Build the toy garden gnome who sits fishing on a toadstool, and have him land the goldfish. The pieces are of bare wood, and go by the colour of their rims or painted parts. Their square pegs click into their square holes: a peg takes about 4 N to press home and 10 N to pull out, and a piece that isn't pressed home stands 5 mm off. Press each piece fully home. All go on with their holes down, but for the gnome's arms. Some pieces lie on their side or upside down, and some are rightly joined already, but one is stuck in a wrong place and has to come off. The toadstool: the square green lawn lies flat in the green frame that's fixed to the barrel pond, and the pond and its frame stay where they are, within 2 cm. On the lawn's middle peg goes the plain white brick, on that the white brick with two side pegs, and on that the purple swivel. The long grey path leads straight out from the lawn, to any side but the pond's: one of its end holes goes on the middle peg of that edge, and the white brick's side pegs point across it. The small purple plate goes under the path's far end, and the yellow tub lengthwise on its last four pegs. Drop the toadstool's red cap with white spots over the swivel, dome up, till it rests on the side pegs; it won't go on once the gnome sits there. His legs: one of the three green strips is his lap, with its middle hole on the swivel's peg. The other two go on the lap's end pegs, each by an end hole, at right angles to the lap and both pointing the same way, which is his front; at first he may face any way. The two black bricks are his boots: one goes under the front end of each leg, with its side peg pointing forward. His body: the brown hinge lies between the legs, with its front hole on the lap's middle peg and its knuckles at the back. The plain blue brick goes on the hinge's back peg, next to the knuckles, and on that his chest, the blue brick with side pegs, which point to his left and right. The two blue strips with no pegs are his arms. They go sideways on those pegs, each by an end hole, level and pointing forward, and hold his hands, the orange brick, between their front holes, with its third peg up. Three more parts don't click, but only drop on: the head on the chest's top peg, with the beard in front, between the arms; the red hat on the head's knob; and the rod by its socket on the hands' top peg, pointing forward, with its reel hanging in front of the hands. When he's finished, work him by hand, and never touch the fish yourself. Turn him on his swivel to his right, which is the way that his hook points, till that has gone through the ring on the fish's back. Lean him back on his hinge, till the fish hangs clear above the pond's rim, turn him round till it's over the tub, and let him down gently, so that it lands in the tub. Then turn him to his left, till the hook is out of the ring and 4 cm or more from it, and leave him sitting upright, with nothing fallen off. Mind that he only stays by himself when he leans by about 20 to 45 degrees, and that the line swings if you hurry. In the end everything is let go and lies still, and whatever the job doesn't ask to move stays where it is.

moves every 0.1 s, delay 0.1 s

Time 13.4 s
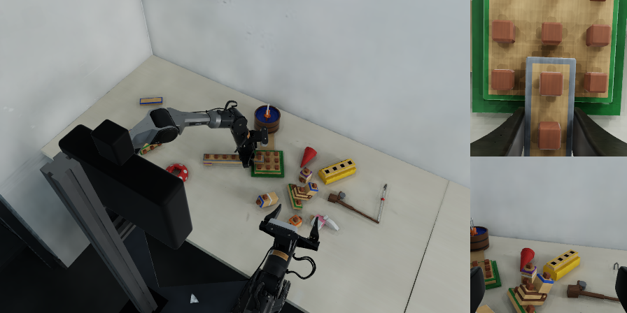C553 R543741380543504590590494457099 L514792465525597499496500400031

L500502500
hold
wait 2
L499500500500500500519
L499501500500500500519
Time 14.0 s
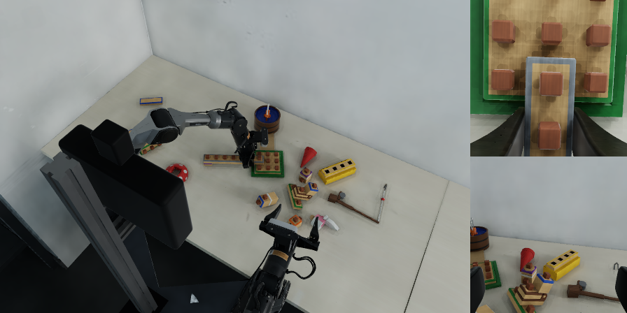C553 R543741380543504590590494457099 L514793465525597499496500400032

L500500500500500500516
hold
hold
hold
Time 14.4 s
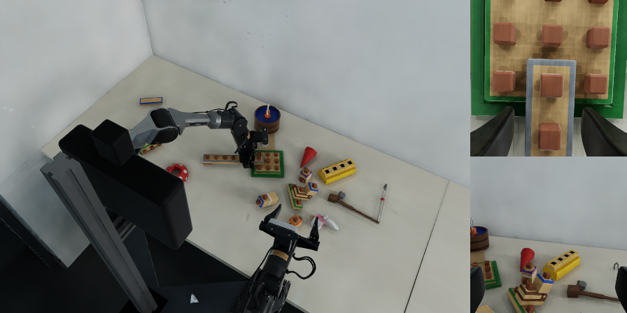C553 R543741380543504590590494457099 L514793465526597499496500400049

hold
L495489500
L492478501
L488465490499500499500
L485456480498501498500
L489465469497500495508
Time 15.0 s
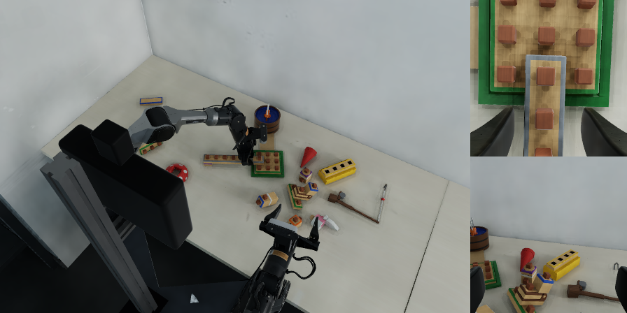C553 R543741380543504590590494457099 L512786463527596499496500400049

L496476460496501493508
L501486455496500491505
L504491455496499489500
L506492457496498488500
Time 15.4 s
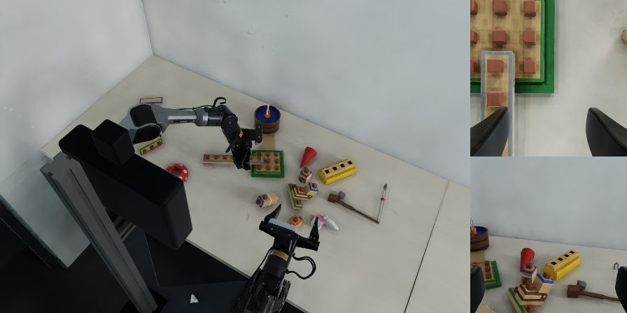C553 R543741380543504590590494457099 L510777450534594495494497400057

L507492458496497487500
L506493472497497491500
L505494472497496490500
L504495468496495489500
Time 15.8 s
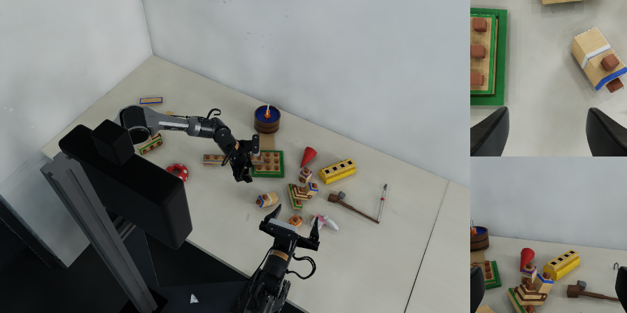C553 R543741380543504590590494457099 L511776437544589493495494400057

L504496461496494486500
L504496472497495490500
L502497472497493489500
L500498469497490487500
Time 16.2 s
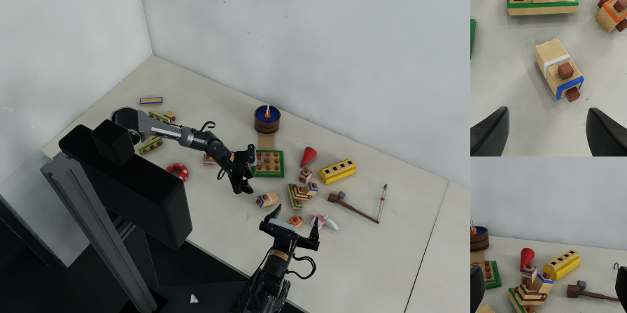C553 R543741380543504590590494457099 L512775426554583492498491400057

L499498473497490487500
L496500474498488486500
L494501478500486485500
L490503484503483485500
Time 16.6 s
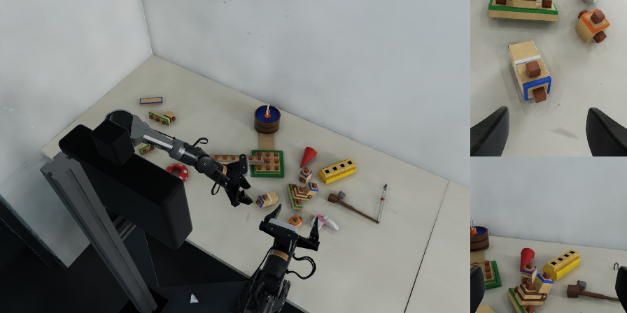C553 R543741380543504590590494457099 L510776416565575497508489401057

L488504490504481485500
L489505500507480485500
L490505506510480486500
L500508508511482487500
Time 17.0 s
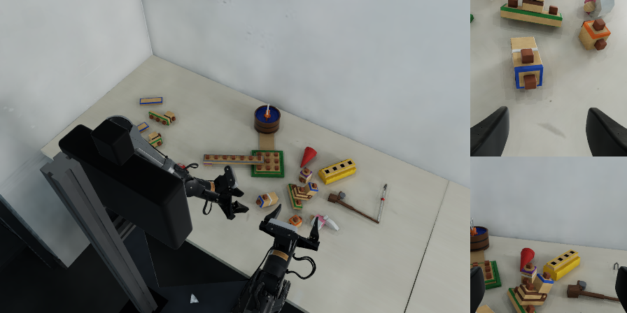C553 R543741380543504590590494457099 L506778412576564514524493403057

L507510508510485489500
L510510507508488491500
L513506506505493494500
L513502505502496496500
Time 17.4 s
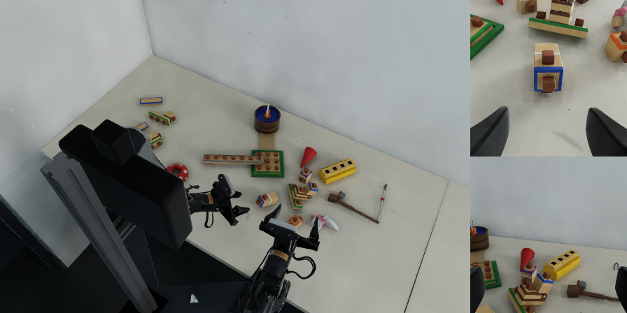C553 R543741380543504590590494457099 L506782414578554533539501408057

L513501504501498497500
L512502505
L512502505
L512502506
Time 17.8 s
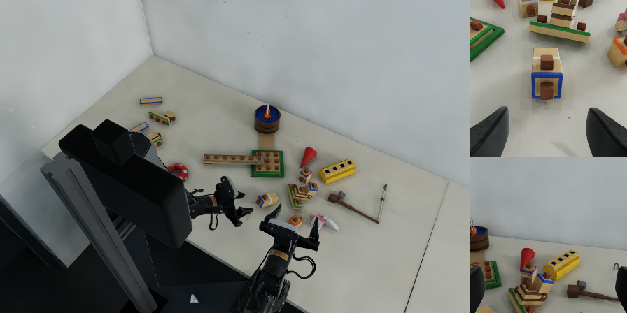C553 R543741380543504590590494457099 L509783414578552535540501409057

L510501504
L507500503
L506499502
L505498502
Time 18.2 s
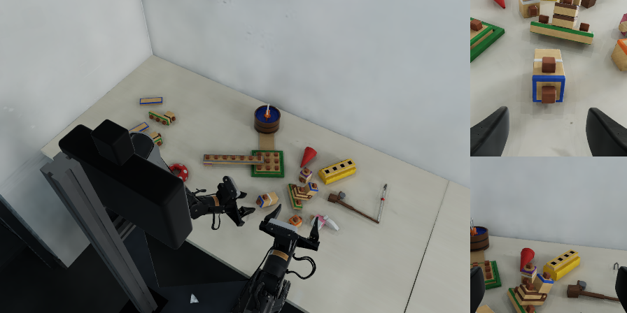C553 R543741380543504590590494457099 L510784415578552535541501409057

L505498502
L505498502
L504499501
L503499501
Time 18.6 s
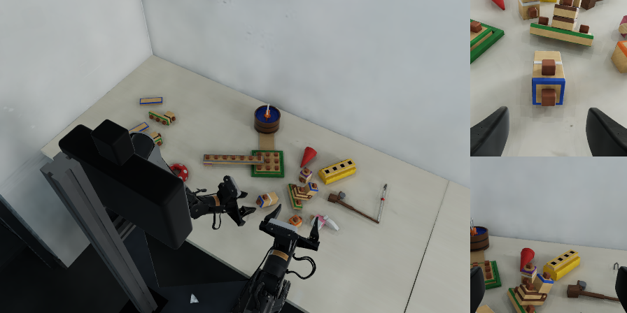C553 R543741380543504590590494457099 L511784415578551535541501409057

hold
hold
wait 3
L507504503
L515508506500499499500
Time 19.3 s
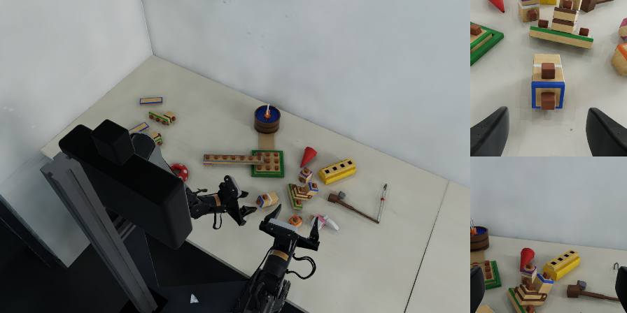C553 R543741380543504590590494457099 L512784416579551536541501409057

L520511508
L521512508500498499500
L519510508
L516509507
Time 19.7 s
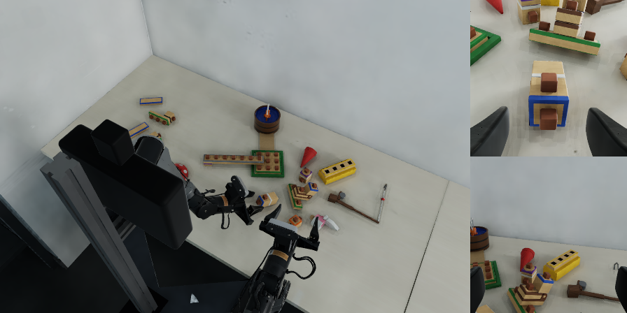C553 R543741380543504590590494457099 L518787418579550537543500410057

L515509507
L514510506
L510508503
L506507500
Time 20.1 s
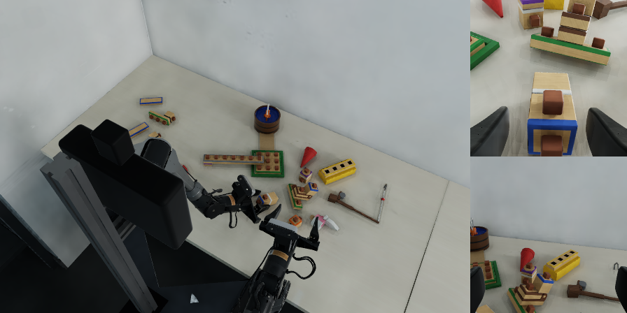C553 R543741380543504590590494457099 L524790421579548539544501410057

L502505498499501502460
L500504497499501502460
L500503497499501502460
L499504498499501502470
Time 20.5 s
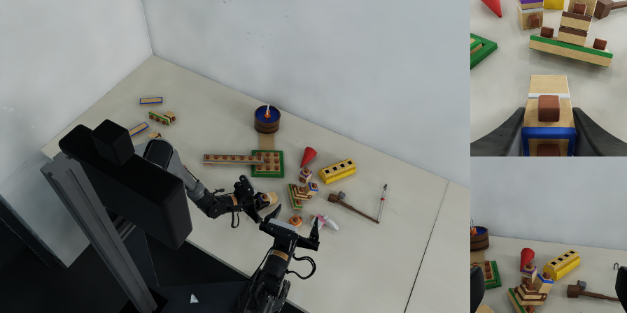C553 R543741380543504590590494457099 L525790422579548539544500410031

L499503498499501502470
L499503498499501502470
L499498498
L498494498
L498484499
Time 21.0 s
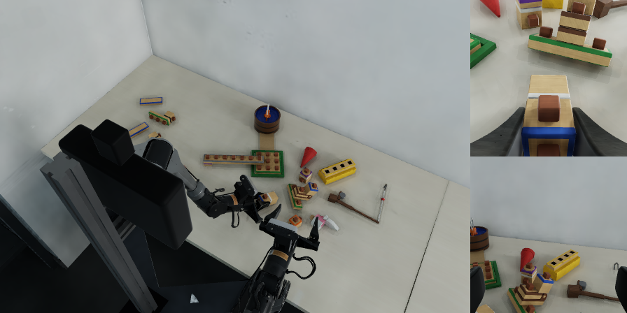C553 R543741380543504590590494457099 L525790422579549538543501410031

L498474500
L499476501
L499484502
L499492502
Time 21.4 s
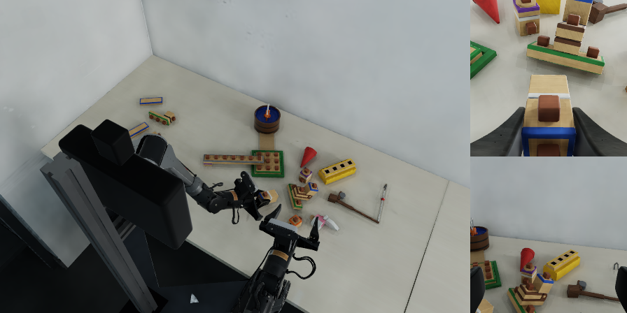C553 R543741380543504590590494457099 L525785421578551537542500409031

L499494502
L500494502
L500494502
L500494501
L499496501
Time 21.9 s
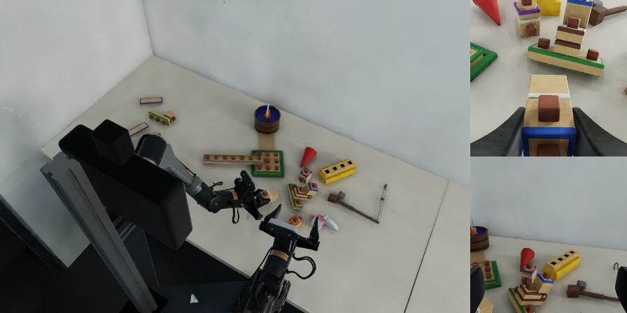C553 R543741380543504590590494457099 L525785421578551537543500409031

L499497502
L500499501
hold
hold
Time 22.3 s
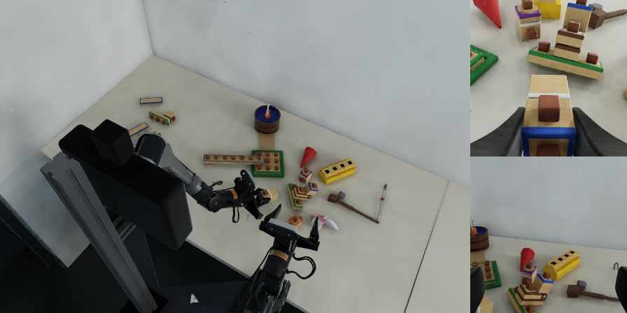C553 R543741380543504590590494457099 L525784421578550537543500410031

R501487500503500497500 L497489503502500499490
R501473500505500494500 L496478505
R502470503505500491460 L493467510506503498490
R502474505504500489460 L490462514509505498490
R502481507502500488473 L488463517511506498490
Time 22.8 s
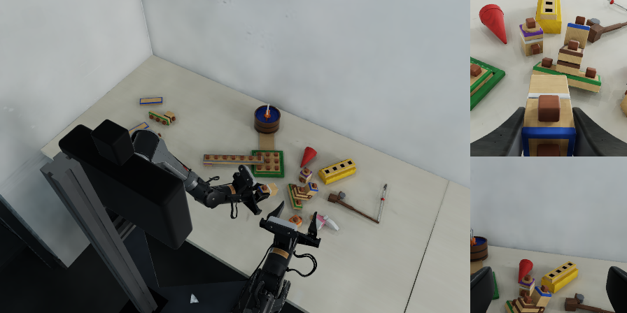C553 R543735381543498590590492457075 L523776423580547538542502409031

R502487505501500491492 L492476511509505499490
R499480506502499488500 L491470513512507498490
R496473509503498486500 L488461518517509497490
R492467512504495483500 L484453519522511495490
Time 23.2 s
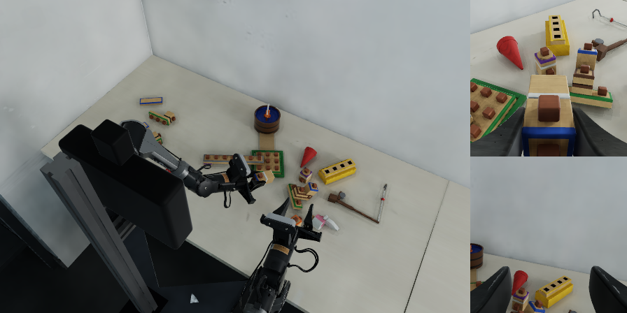C553 R543730383542493591589484458058 L520765429583541538537512408031

R489465514504494483500 L484450519524511495490
R485468515503492484500 L484453515524510495490
R483472515503491484500 L484457512524510495490
R486481511502493489500 L489471507517507497490
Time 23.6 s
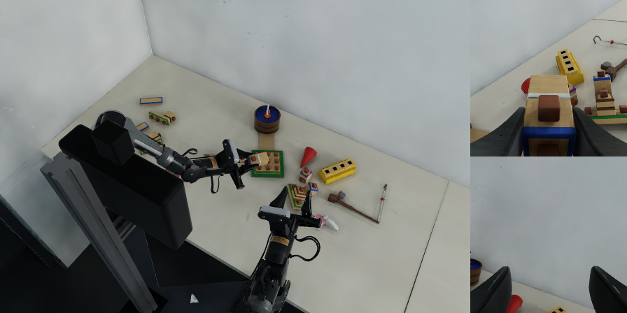C553 R540720387534483593588471462058 L514749435589527536527532409031

R485484512501492489500 L489473505518507497490
R482484514500490489500 L487471505520508497490
R478484516500488487500 L484467503524509496490
R476484516500487487500 L482466503525509495490
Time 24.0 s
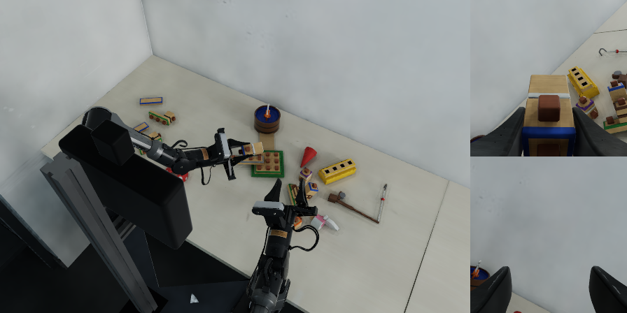C553 R535715391523479595587461470058 L510739437593516533521550416031

R475488516500485488500 L482468499525509496490
R474491516499484491500 L482470497525508496490
R473494515498483492500 L482473494525508497490
R472497514497482493500 L482475493525508497490
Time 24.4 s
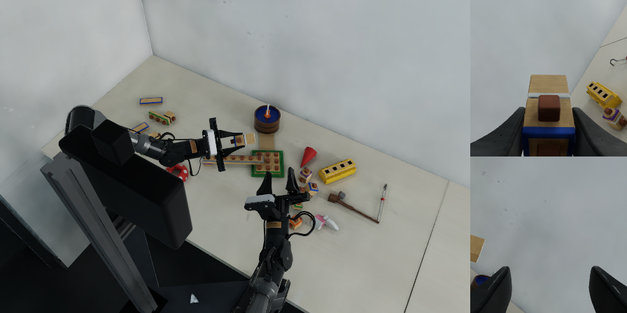C553 R527712396507478597584449482058 L504728438596504526516570430031

R472500513496482494500 L482479491525508498490
R473502512495483494500 L482481489525508498490
R475504510495484495500 L483484487525508498490
R476506509495485496500 L483485486525508498490
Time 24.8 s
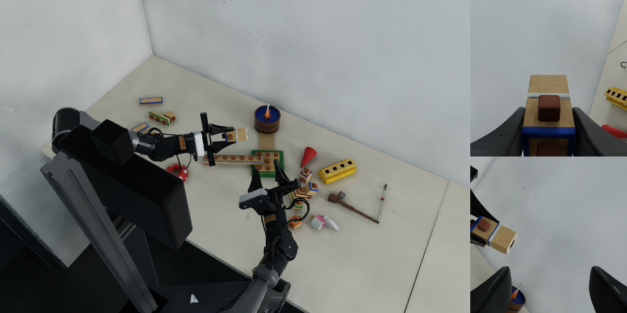C553 R518712400486482597581442501058 L498721435598495517513586451031

R476508508494485497500 L483488485525508499490
R476509507494484497500 L483491484525508500490
R475510505493484497500 L484494483525508500490
R475511503493483498500 L484497483525508500490
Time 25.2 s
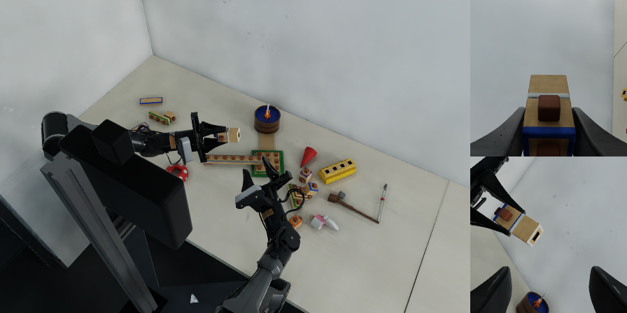C553 R511714403470489595577438517058 L492716431599490506511596475031

R476511502493484498500 L485500483525508501490
R477512501492484499500 L485502482525508501490
R478513500492484499500 L485505482524508502490
R478513500492484499500 L486507482524508503490
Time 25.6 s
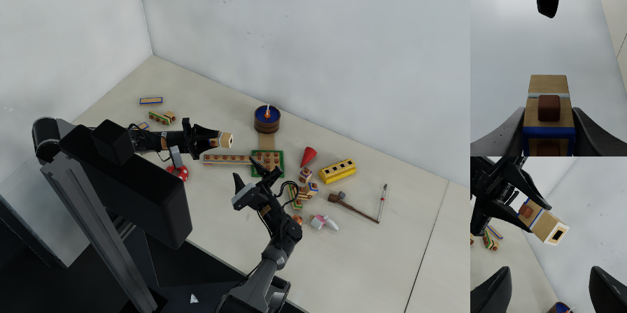C553 R504718403454497589570438535058 L486716426599490495510599502031

R478514499492484500500 L487509483524508503490
R478514498491484500500 L487511484524508504490
R479513500492486500500 L488513486523508504490
R480511502493488500500 L489514488521507504490
